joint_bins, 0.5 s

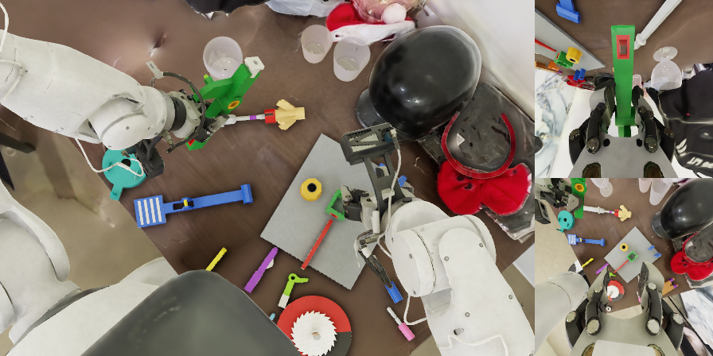R joints 34 -55 -19 -104 26 4 52, 412 1 315, 17 51 -85, 87 -49 -12, 51. L joints -63 -37 95 -131 147 -14 -6, 357 280 158, 49 -24 -84, 25 96 -13, 26. Camera 203 -3 1264, 13 12 -98, 69 -72 0

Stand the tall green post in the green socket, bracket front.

145 84 136 168 141 141 161 106 160 130 95 121 135 111 95 0
